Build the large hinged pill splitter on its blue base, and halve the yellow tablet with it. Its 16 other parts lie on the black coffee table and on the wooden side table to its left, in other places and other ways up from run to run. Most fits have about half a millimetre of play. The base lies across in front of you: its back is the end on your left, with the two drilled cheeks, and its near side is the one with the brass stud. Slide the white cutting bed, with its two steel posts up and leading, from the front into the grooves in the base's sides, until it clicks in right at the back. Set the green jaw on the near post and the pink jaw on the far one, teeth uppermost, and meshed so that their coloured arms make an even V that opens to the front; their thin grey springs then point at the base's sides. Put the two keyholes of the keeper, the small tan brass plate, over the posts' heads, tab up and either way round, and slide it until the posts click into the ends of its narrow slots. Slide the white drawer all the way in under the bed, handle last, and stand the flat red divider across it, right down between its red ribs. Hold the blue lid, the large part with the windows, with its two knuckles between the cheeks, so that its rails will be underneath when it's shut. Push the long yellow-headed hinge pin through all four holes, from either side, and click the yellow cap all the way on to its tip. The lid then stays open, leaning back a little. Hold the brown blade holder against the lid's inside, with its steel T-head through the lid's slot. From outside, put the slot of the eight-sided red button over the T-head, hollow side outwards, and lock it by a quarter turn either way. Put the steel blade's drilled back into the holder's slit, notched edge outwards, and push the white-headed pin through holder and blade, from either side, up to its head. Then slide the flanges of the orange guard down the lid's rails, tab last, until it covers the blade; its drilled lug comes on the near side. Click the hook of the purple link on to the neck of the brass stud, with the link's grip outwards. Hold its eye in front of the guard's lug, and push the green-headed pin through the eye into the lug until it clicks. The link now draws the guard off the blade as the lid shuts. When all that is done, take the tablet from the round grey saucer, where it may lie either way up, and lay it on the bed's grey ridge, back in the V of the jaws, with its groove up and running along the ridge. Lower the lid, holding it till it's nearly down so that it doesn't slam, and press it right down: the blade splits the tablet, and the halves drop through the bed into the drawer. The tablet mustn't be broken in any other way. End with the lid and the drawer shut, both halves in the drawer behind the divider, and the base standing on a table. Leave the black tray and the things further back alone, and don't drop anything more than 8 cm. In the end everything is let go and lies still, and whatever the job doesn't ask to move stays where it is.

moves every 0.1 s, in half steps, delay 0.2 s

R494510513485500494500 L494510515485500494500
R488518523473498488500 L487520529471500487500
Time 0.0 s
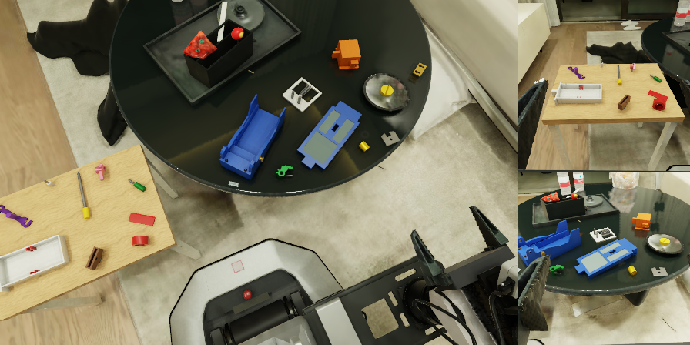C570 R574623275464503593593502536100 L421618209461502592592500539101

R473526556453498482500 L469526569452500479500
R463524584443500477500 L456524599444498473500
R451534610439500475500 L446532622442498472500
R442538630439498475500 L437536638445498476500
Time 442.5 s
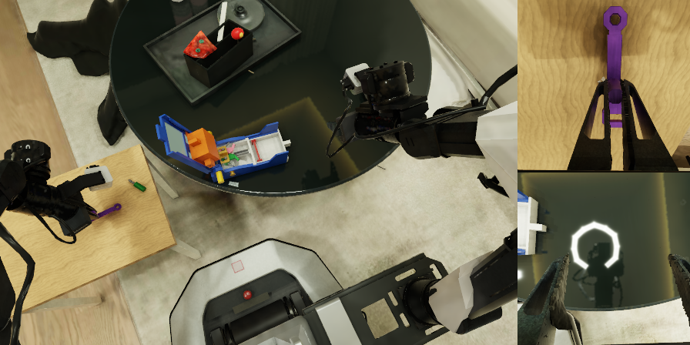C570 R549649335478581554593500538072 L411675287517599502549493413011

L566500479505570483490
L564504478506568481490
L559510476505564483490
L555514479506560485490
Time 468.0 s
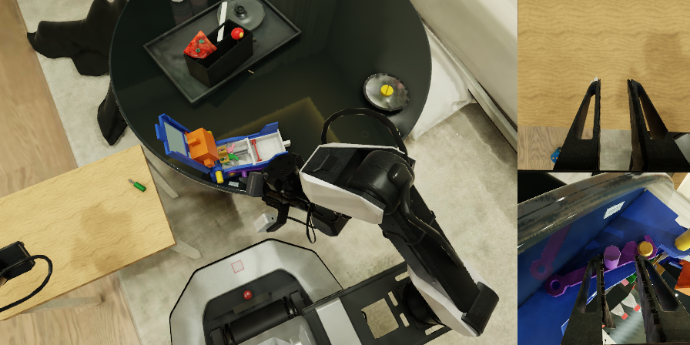C570 R493677312430557544431431480022 L389650267474581552589500545022

R493508501
R492510503499500502500
R495506502
R499504502
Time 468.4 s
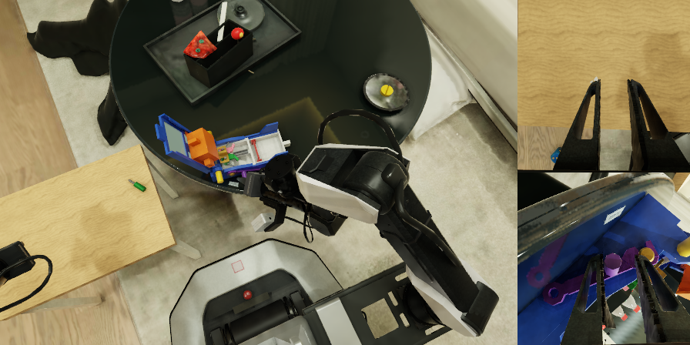C570 R492678312430556544431430480022 L389650267474581552589500545022

hold
hold
R505506498498498499492
R510510498497498497492
R507500499500498500500
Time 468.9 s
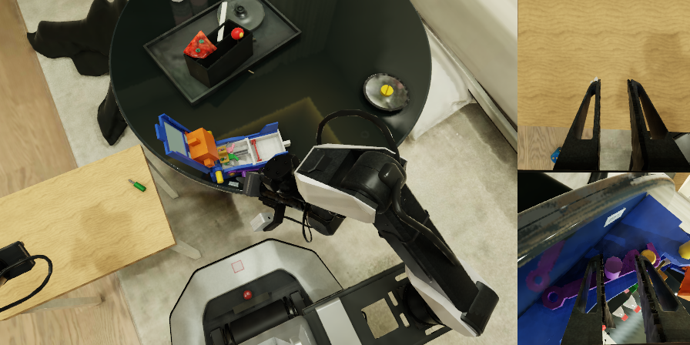C570 R491679313430556544431430480020 L389650267474581552589500545022

R505490504
R504490502502502501500
R504490502
R503490499
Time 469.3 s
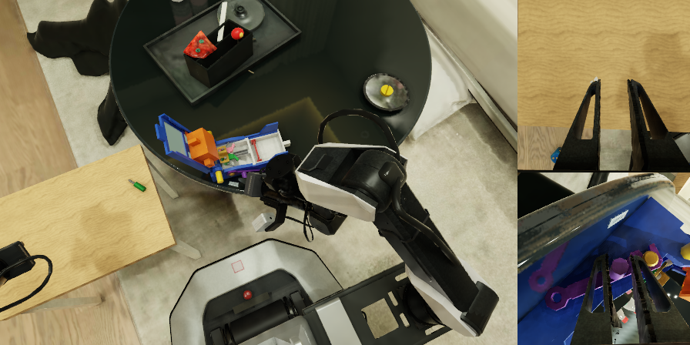C570 R492679312430557543431430480014 L389650267474581552589500545022

R503490497
R503488499503502499500
R502486501505504498500
R501484498505504498500
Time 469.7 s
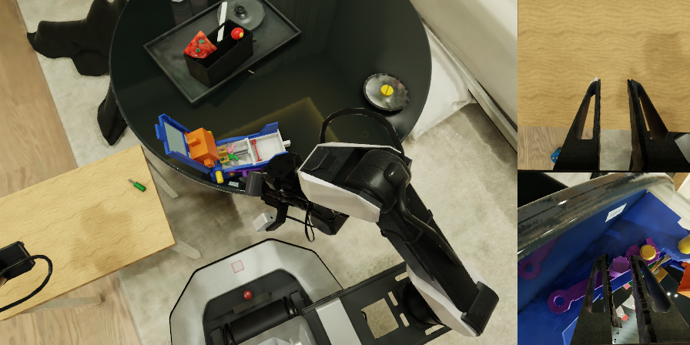C570 R493678313430556544431430480014 L389650267474581552589500545022

R500486496504504500500
R496484498504502500500
R494482499503498497500
R494482499
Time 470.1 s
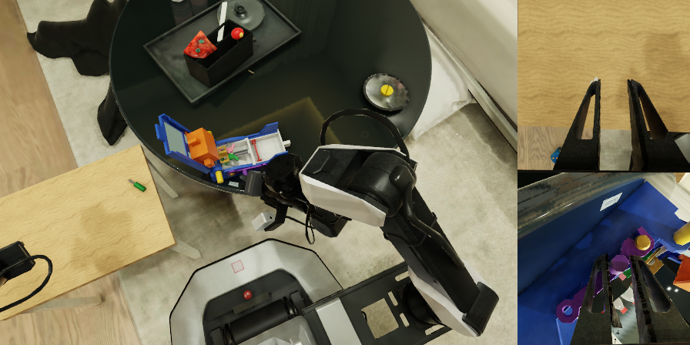C570 R493676313432556548430432480014 L389650267474581552589500545022

R491478500503500497500
R490480498
R486478496503498499500
R485480495503498497500
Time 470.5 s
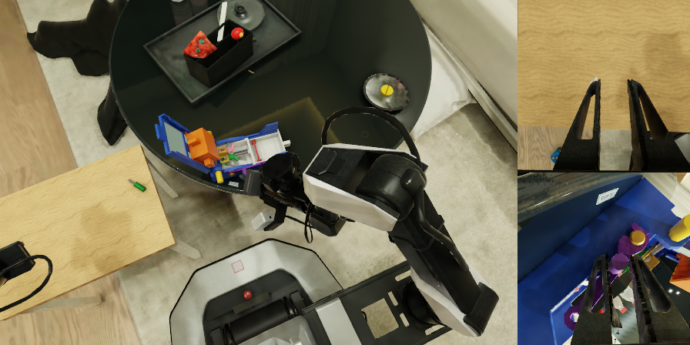C570 R493674313435558548427434480014 L389650267474581552589500545022

R486484498
R486486496503500497500
R490488498504500495500
R486488496502500495500
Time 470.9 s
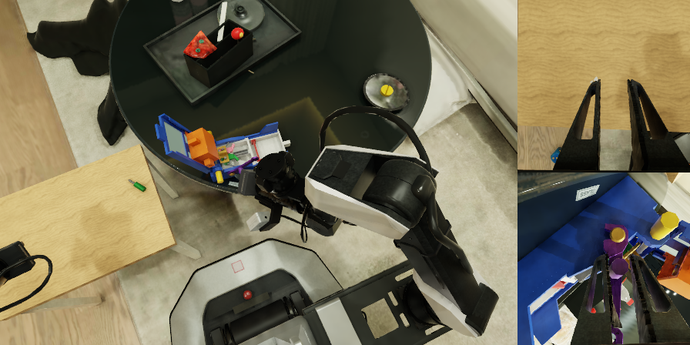C570 R490671312435558549426436479014 L389650267474581552589500545022

R486490496502500495500
R486490496502500495500
R486492496502500495500
R488498497504502495500
